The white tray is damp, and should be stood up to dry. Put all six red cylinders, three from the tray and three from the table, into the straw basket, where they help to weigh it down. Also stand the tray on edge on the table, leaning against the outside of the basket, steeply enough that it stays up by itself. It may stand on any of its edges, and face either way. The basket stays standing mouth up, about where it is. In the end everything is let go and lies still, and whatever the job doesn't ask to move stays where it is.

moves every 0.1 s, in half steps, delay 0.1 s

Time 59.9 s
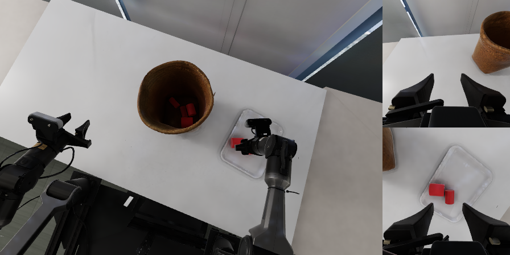C578 R559685266500599511600499507064 L410652286521561577594510466062

R510540492493502503500
R508542493493502503500
R506540493494502502500
R506538493
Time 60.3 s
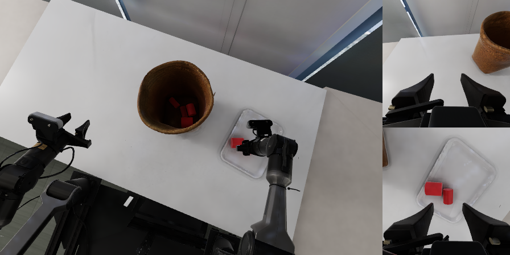C578 R560688265500600508600500506064 L410652286521561577594510466062

R504536494494502502500
R504536494494502502500
R504534494494502502500
R503526497
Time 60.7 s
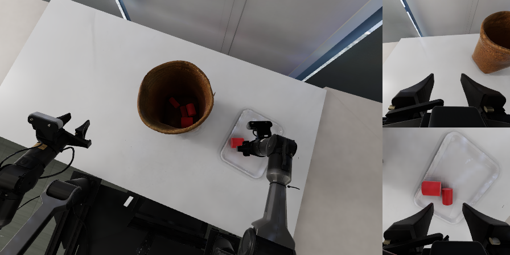C578 R561691264499600507600500505064 L410652286521561577594510466062

R501522497
R499520498
R499518498
R499518498
R499518498
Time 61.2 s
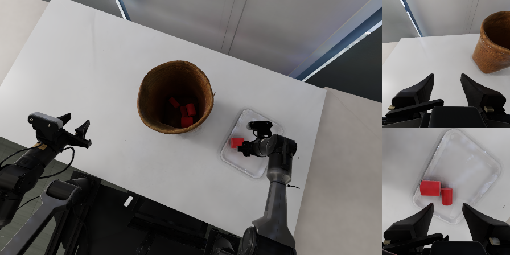C578 R562692264499600506600501504064 L410652286521561577594510466062

R499516498
R499510498
R499504498
hold
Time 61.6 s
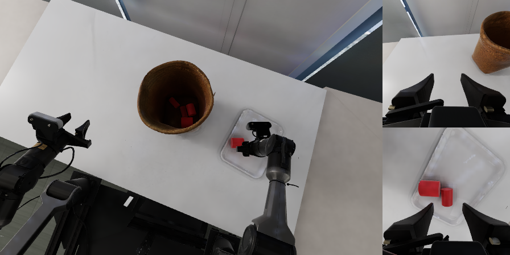C578 R561694264499600505600501504064 L410652286521561577594510466062

hold
hold
R500498500500510500514
R500498500500518500514
R501496502501528502508
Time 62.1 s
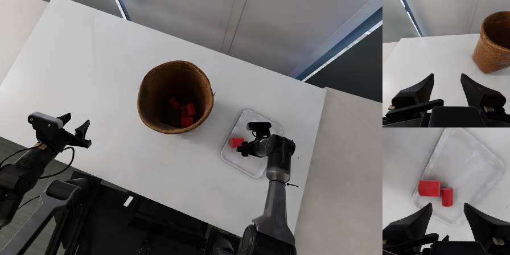C578 R561695264499600505600501502074 L410652286521561577594510466062

R501496502501534502500
R499496503501536502500
R499494503498536501500
R499494503498536501500
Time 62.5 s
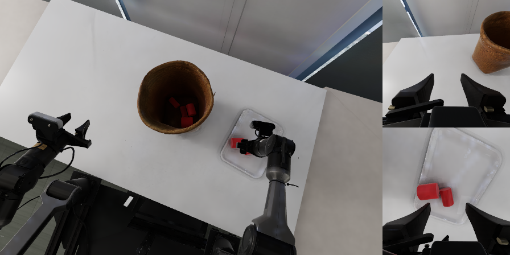C578 R562695264499600505599502484078 L410652286521561577594510466062

R499494503498536501500
R497492503500536500500
R498492505500536500500
R498492505500534500500
